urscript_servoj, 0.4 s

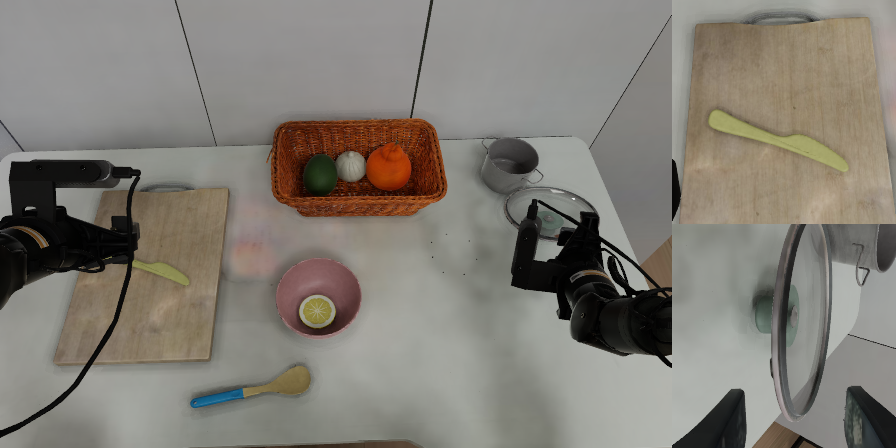R joints -7 98 -27 14 -35 -102, 375 -388 100, 79 -25 -56, 56 -7 82, 42. L joints -4 72 -50 6 28 -5, 357 279 233, 67 -3 -75, -6 -100 -1, 97. Camera 11 -11 750, 55 -3 -84, -5 -100 0
servoj([-0.1263, 1.7173, -0.4793, 0.2369, -0.6108, -1.7858]) # right
rq_move(147) # right
servoj([-0.0711, 1.2615, -0.8714, 0.0981, 0.4868, -0.0897]) # left
rq_move(8) # left

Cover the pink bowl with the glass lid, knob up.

servoj([-0.1426, 1.8505, -0.5610, 0.1977, -0.6543, -1.7548]) # right
rq_move(148) # right
rq_move(6) # left
